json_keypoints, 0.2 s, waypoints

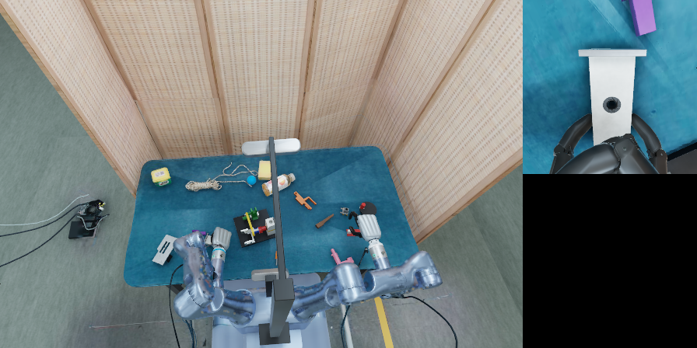R 320 -365 194, 36 72 -60, 86 0 52, 29, tips -31 99 112, -51 120 134, -52 87 95, -55 85 65, -70 83 53. L 331 219 12, 1 1 -100, 95 -32 1, 40, tips 23 97 120, 45 126 140, 38 76 82, 48 74 63, 62 70 51. Camera -181 36 1406, 54 -2 -84, -6 -100 -1
{"right": {"points": [276.8, -451.2, 265.1, 299.0, -365.1, 180.9, 340.8, -365.0, 206.2], "thumb": [-31.2, 98.6, 111.6], "index": [-51.4, 120.3, 133.8], "middle": [-52.4, 86.8, 94.9], "ring": [-55.1, 84.6, 64.8], "little": [-70.4, 82.7, 53.1]}, "left": {"points": [329.7, 218.5, 132.0, 359.2, 209.8, 12.2, 302.3, 228.8, 11.8], "thumb": [22.9, 97.3, 119.8], "index": [44.8, 125.8, 139.6], "middle": [38.2, 75.8, 82.4], "ring": [48.3, 74.5, 63.2], "little": [62.4, 70.3, 51.2]}}

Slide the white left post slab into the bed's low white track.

{"right": {"points": [276.7, -451.2, 265.0, 296.4, -365.1, 179.4, 343.2, -365.0, 207.7], "thumb": [-30.8, 98.9, 111.0], "index": [-51.3, 119.7, 133.6]}, "left": {"points": [329.2, 218.4, 141.4, 339.5, 216.0, 21.5, 320.5, 222.3, 21.4], "index": [44.7, 125.3, 139.5], "little": [62.3, 70.3, 51.1]}}
